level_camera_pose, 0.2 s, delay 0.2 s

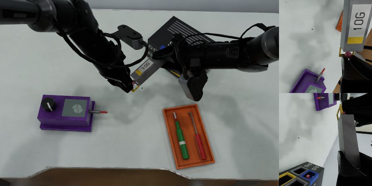R 56 539 390, -85 45 28, -43 -89 14, 24. L -27 560 326, 43 89 -16, 53 -38 -76, 9. Camera 707, 1 88 48, 100 -1 0
R514635348415545528457411514024 L493640332543589484553462424009

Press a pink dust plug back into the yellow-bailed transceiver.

R514635347415545527457411514000 L495639333542589484553462425000
